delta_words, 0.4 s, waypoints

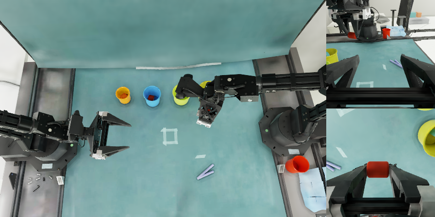R 140 806 300, -3 100 0, 36 2 93, 32. L -137 757 202, 100 -1 -5, -5 1 -100, 66. Camera 976, -2 93 37, 100 2 0

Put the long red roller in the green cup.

R left 74 down 9 away 115 ccw 6 close 32 L right 0 open 1
